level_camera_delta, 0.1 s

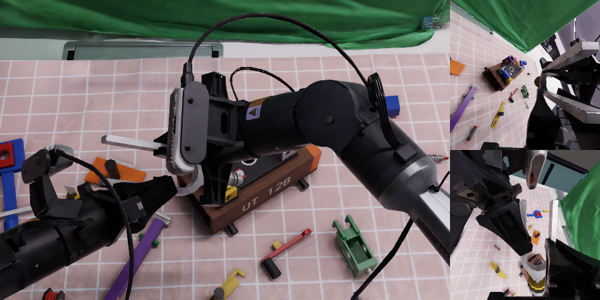R -69 584 335, -77 61 18, 1 -28 96, 8. L -80 596 289, 71 35 61, 58 -79 -22, 27. Camera 861, 0 87 49, 100 0 0

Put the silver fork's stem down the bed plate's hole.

R500500500500500500492 L500500500500500500499
